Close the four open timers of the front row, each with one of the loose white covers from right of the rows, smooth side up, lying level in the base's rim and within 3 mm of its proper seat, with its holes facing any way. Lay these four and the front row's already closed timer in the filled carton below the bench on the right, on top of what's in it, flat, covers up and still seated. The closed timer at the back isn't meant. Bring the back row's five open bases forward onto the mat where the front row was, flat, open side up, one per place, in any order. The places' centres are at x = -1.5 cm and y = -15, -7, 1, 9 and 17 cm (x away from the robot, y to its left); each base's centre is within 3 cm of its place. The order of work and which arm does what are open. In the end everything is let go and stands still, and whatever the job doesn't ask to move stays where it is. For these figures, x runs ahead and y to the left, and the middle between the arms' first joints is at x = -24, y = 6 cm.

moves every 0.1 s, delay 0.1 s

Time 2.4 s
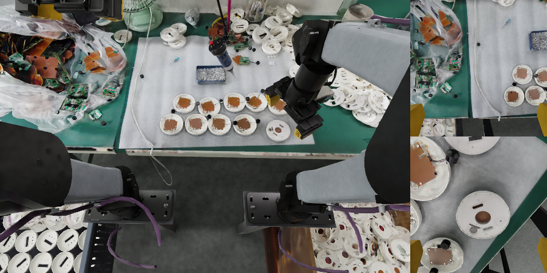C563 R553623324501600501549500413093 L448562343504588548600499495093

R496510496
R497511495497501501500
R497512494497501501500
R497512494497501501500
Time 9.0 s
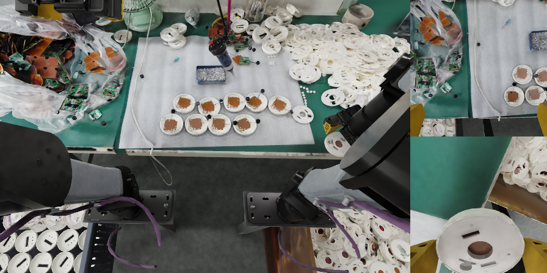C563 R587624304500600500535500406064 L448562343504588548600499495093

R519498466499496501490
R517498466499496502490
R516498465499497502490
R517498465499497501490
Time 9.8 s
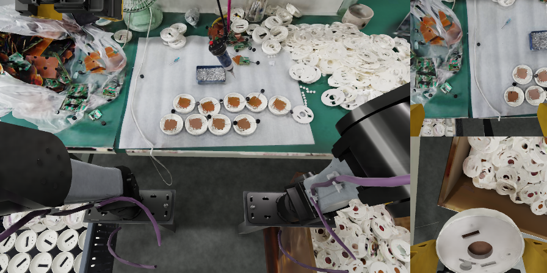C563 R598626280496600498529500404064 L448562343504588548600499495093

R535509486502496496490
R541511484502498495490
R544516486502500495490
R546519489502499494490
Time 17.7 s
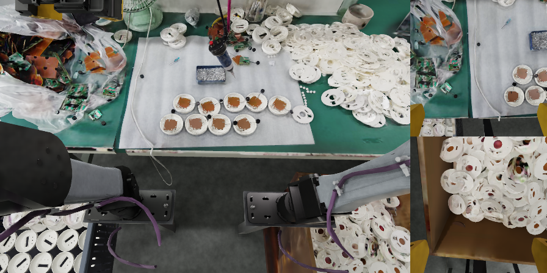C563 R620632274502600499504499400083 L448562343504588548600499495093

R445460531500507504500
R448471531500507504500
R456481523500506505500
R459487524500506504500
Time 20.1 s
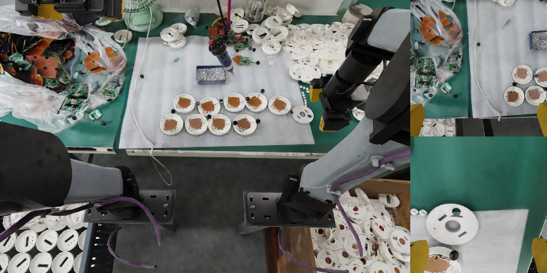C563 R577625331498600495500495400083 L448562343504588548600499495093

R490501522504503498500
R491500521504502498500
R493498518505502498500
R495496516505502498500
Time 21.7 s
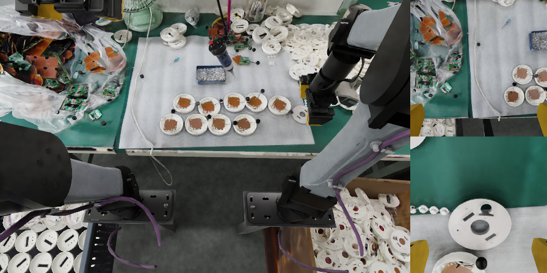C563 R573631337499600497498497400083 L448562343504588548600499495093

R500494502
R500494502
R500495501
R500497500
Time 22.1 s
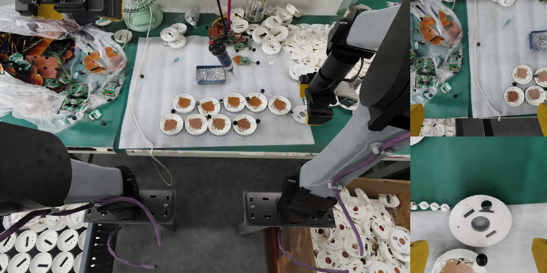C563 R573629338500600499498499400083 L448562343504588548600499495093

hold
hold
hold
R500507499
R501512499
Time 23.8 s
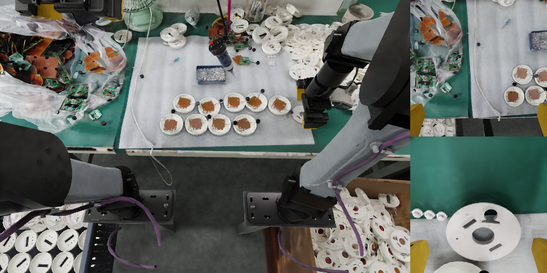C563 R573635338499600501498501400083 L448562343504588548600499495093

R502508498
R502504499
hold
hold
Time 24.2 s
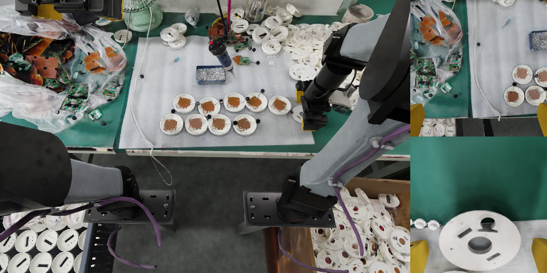C563 R573637337498600499497499400083 L448562343504588548600499495093

hold
hold
R500500500500500500473
R500500500500500500473
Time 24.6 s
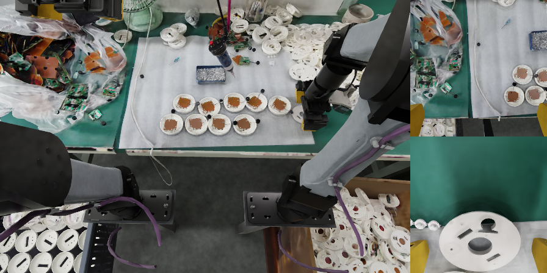C563 R573637337498600499498499400071 L448562343504588548600499495093

R500500500500500500485
hold
hold
hold
R504491499500500500487
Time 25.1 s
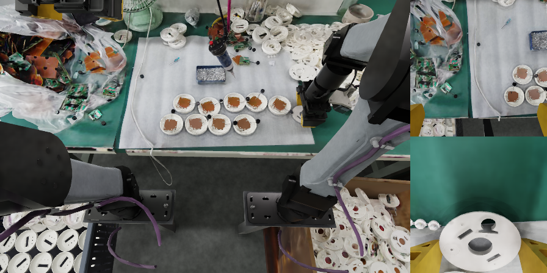C563 R573637337498600499498499400059 L448562343504588548600499495093

R507482497500500500487
R506466497500500500488
R503450498
R488448497501493499490
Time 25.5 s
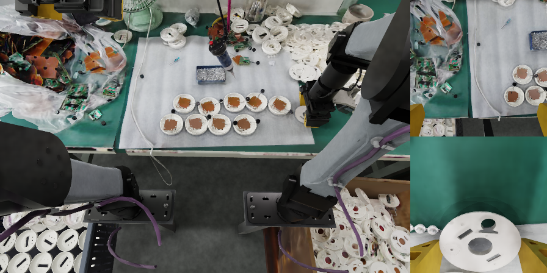C563 R575633337498600498497498400059 L448562343504588548600499495093

R475453491501487499490
R462471484499481500490
R456483483498477500490
R456492481497475500490
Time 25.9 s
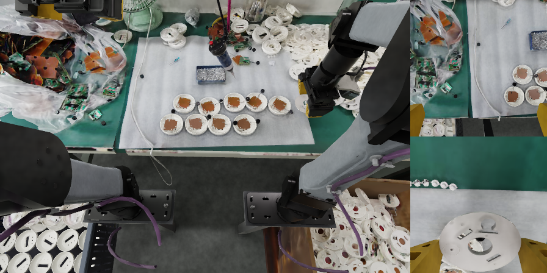C563 R567623338499600502513502401059 L448562343504588548600499495093

R457497478497475500490
R458497480498475499490
R459496481499475499490
R460495484500474499490
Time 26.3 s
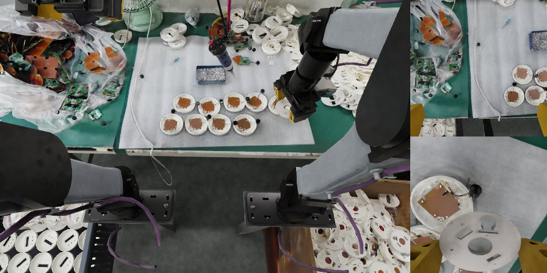C563 R553624333499600499539500408059 L448562343504588548600499495093

R462496484500475499490
R463496485500475499490
R467496486501478499490
R475496489501483499490
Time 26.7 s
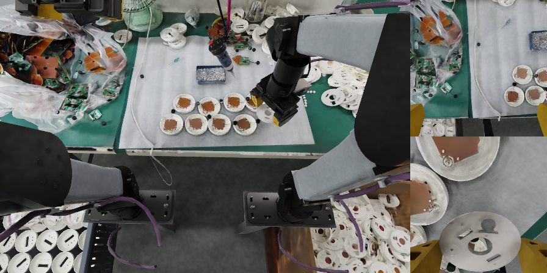C563 R540625330499600498562499422059 L448562343504588548600499495093

R480498491501487499490
R484499494502490499490
R485501495502491499490
R488501497502492499490
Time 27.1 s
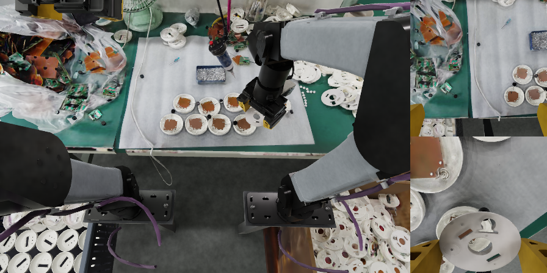C563 R534626327499600497571498430059 L448562343504588548600499495093

R490501499502494499490
R493501499502496499490
R495503500502497499490
R496506500
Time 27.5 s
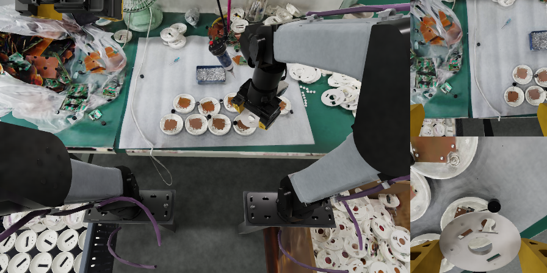C563 R531626327499600498574499433059 L448562343504588548600499495093

R497508501
R497508501
R497506500
R498503500
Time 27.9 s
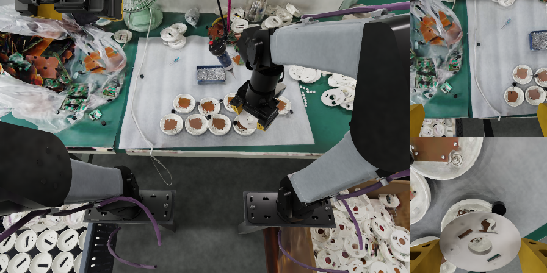C563 R531628328499600498574499433059 L448562343504588548600499495093

R498501500
hold
hold
hold
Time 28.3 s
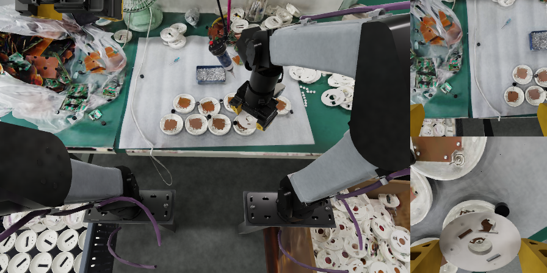C563 R531628328499600499575500434059 L448562343504588548600499495093

hold
hold
R502500499
R502500500
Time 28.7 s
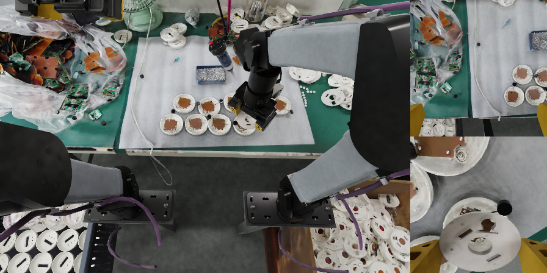C563 R530629327499600499576500434059 L448562343504588548600499495093

R502499500
R501499501
hold
hold
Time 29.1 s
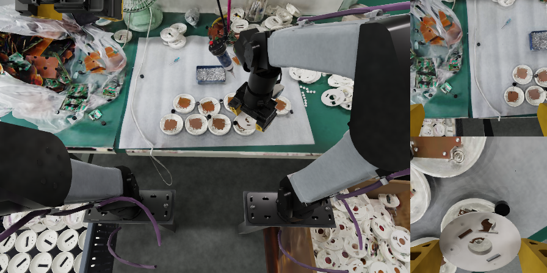C563 R530629327500600499575499434059 L448562343504588548600499495093

hold
R499502500
R498505500
R497508499
R497509500
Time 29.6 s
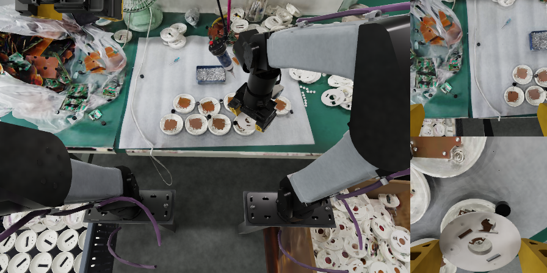C563 R530630327500600499575499434059 L448562343504588548600499495093

R497510500
R497511500
R498509500
R498506500
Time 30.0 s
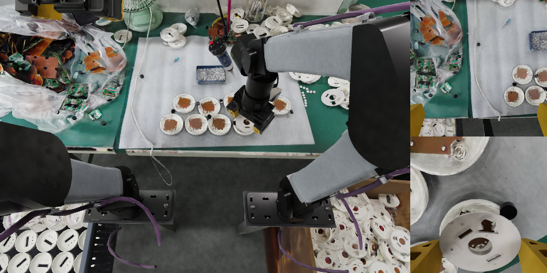C563 R529632327500600500575500434059 L448562343504588548600499495093

R499503501
R500503500
R500503499
R500503499
R500503499
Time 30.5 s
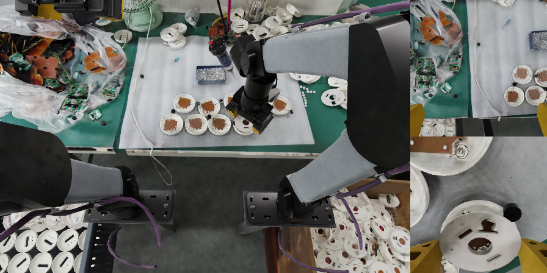C563 R529632327500600500575500434059 L448562343504588548600499495093

hold
hold
hold
hold
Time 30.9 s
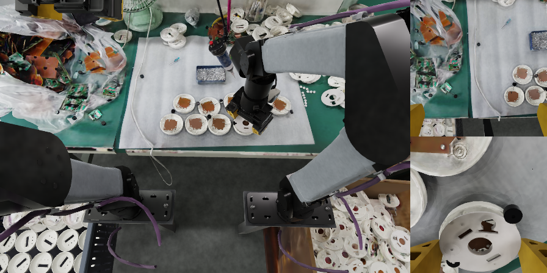C563 R529633327500600499575499434059 L448562343504588548600499495093

R500500500499500500518
R500500500499500500518
R500500500500500500514
hold
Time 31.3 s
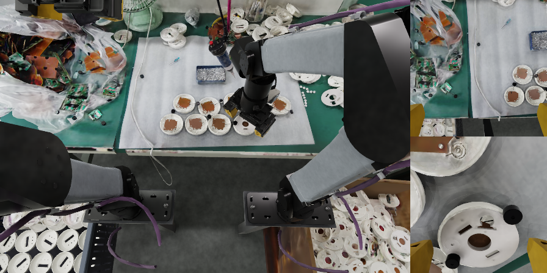C563 R529633327501600499575499434075 L448562343504588548600499495093

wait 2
R500501501
R500504502
R500507502
R500508502
R501507501
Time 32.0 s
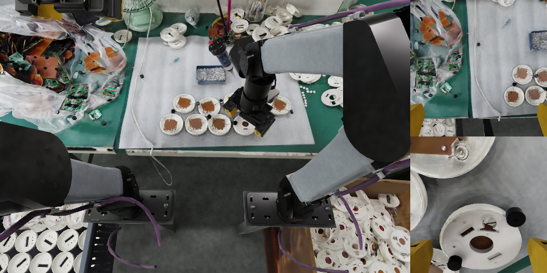C563 R529634327500600499575499434076 L448562343504588548600499495093

R501505501
R501503500
R501503500
R501503499
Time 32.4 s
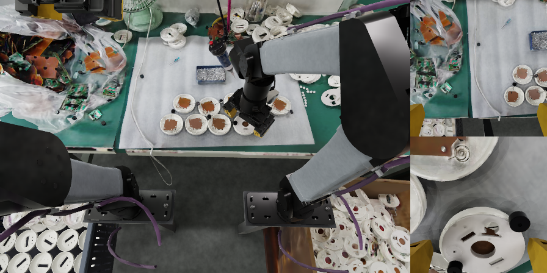C563 R529635328500600500575500434076 L448562343504588548600499495093

R501503500
R501502499
hold
hold
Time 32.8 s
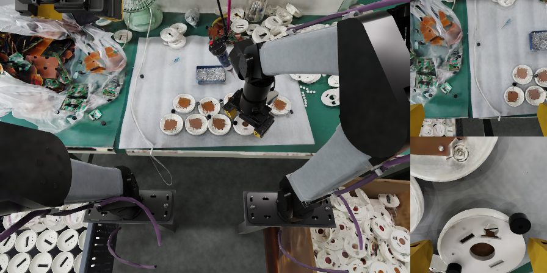C563 R529635328500600499575499434076 L448562343504588548600499495093

hold
hold
R500500500499500500486
R500500500499500500486
R500500500499500500491
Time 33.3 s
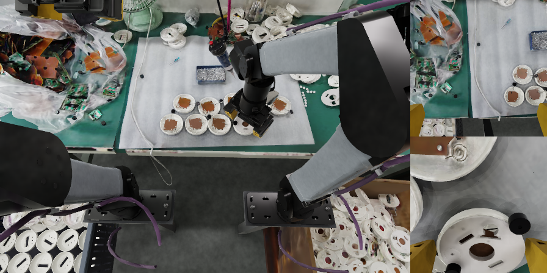C563 R529635327500600499575499434066 L448562343504588548600499495093

hold
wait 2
R500489500499500500486
R500478500
R510466499500501500490
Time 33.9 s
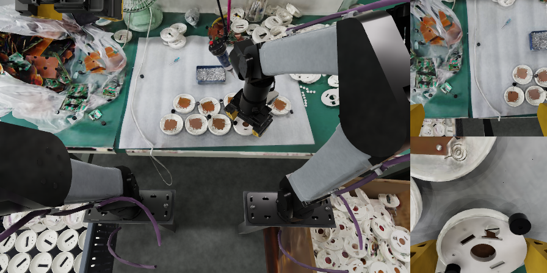C563 R529634327501600498575498434065 L448562343504588548600499495093

R521456497500503501490
R535463492501506501490
R541473489501507501490
R534485487499504500490
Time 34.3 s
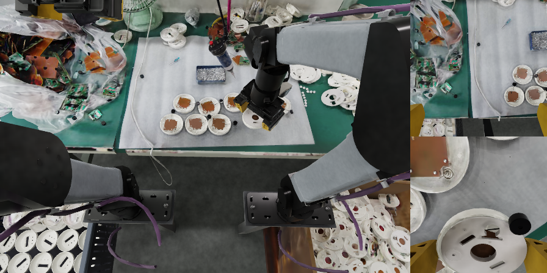C563 R538625328500600500569500428065 L448562343504588548600499495093

R535493484498504500490
R537496482498504500490
R531495484499503500490
R531494485500503500490
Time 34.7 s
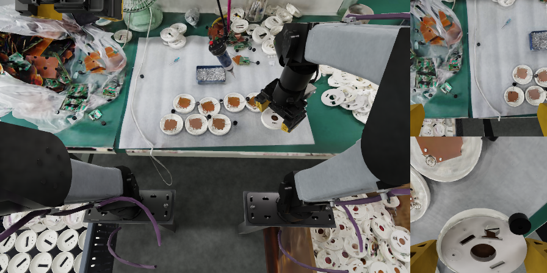C563 R550625326500600499562499421065 L448562343504588548600499495093

R533495485500503500490
R527496485
R529495484500503500490
R530495482500502500490
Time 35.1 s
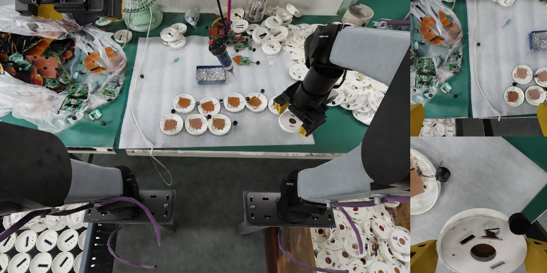C563 R559625323500600498557499418065 L448562343504588548600499495093

R525495484
R526495481500502500490
R527495479500502500490
R522495481
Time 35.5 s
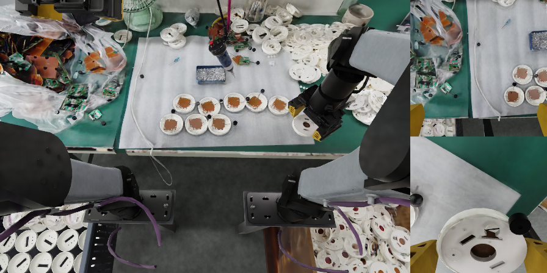C563 R569625320500600499551499414065 L448562343504588548600499495093

R523495478499503499490
R523496476497503498490
R529496470492505493490
R530496466486506488490
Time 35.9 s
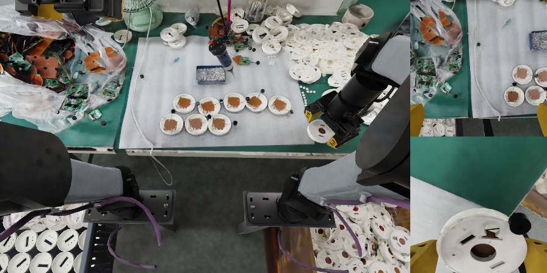C563 R579624314501600497544497410065 L448562343504588548600499495093

R528495464482506485490
R529495462480508484490
R530495459478510483490
R530494458478512481490
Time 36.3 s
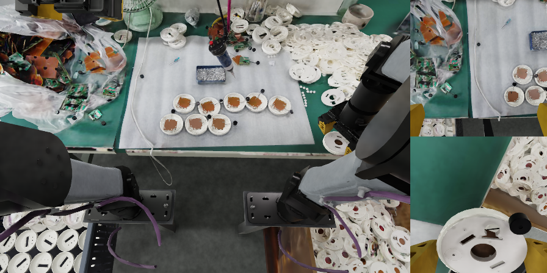C563 R587625305513597480537476410065 L448562343504588548600499495093

R528493457478512481490
R526492455478512480490
R524494452477512481490
R523496451476512481490
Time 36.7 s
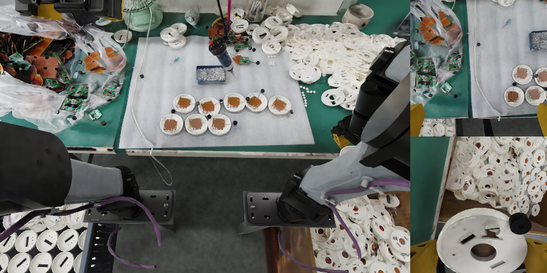C563 R595625295526588460522455413065 L448562343504588548600499495093

R523497454477512486490
R524498459479511490490
R523499467483510501490
R522500475487509509490
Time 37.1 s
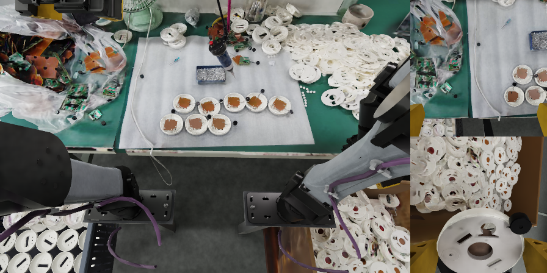C563 R600627282523576439508436423065 L448562343504588548600499495093

R524500483490507514490
R522501485491505518490
R522507484497502516490
R524513485504499512490
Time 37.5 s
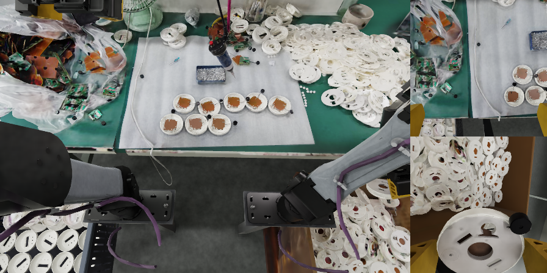C563 R610631278507574433509432427065 L448562343504588548600499495093

R526519490510498508490
R534525499515497504490
R533524506515496501490
R535526508516496500490
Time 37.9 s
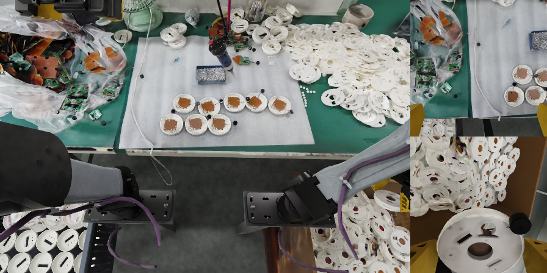C563 R616638273500580439513440421065 L448562343504588548600499495093

R537527509517497499490
R542530509518498499490
R533521508514498499490
R533521509515497498490
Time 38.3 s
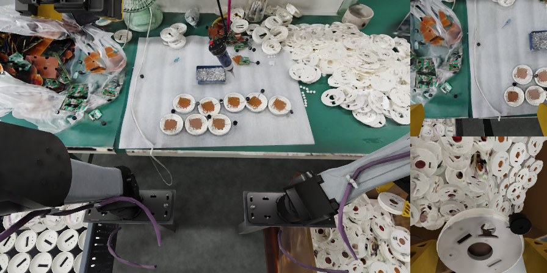C563 R625647273499587451514451414065 L448562343504588548600499495093

R535522509516497498490
R540528508518498498490
R534522507515499498490
R535522508515498498490
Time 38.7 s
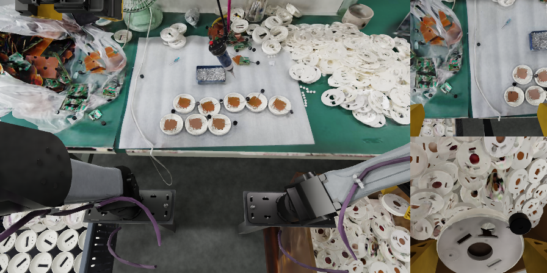C563 R633655273498592462514462408065 L448562343504588548600499495093

R537522510516497498490
R543527509518498498490
R532520506514499498490
R531520507515498498490
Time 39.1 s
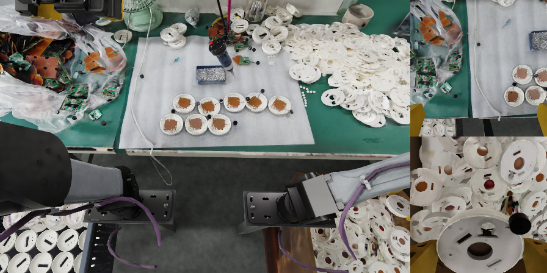C563 R642664274497596474514474404065 L448562343504588548600499495093

R533521509516498498490
R536521509516498498490
R534527506517499498490
R530528506517498499490
